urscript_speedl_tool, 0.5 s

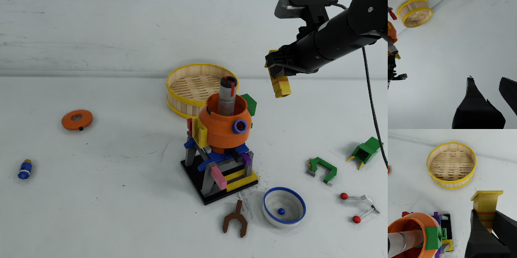R 176 280 489, -28 74 61, 94 8 34, 23. L -244 109 221, 18 15 97, -86 -46 23, 40. Camera 515, 1 67 74, 100 -1 0

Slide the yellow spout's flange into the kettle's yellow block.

speedl(in_tool([0.075, -0.114, -0.050, 0.17, 0.30, 0.29]), a=5) # right
rq_move(226) # right
speedl(in_tool([0.034, -0.108, 0.009, 0.37, -0.07, -0.27]), a=5) # left
rq_move(154) # left
